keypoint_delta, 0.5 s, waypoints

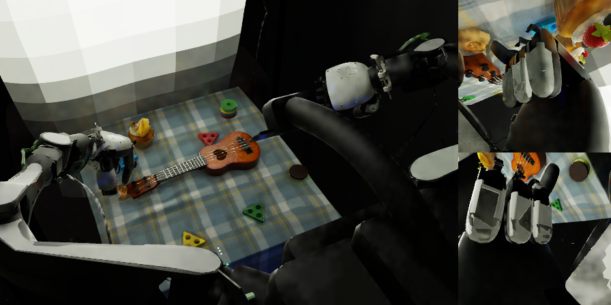R 254 708 798, 0 100 0, 100 0 -3, 55, tips 40 115 72, 44 38 85, 26 79 3, 39 82 -12, 57 74 -22. L -249 834 681, 40 87 -30, 23 22 95, 33, tips 23 -102 81, 24 -47 86, 19 -76 14, 35 -75 4, 52 -75 -7. Camera 857, 0 73 69, 100 0 0

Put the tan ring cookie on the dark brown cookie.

R500500500495500500505500499t500500500i500500500 L489507482517493519537485507t500500500i500500500
